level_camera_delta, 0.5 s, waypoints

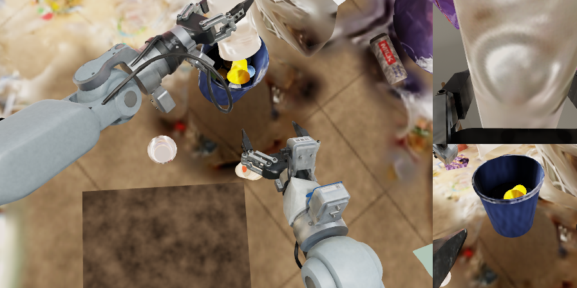R 192 614 127, -15 57 80, 98 1 18, 101. L 120 558 355, 73 2 68, -52 66 54, 75. Camera 865, 15 98 14, 99 -15 0

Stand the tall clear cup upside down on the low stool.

L453496317532535523498
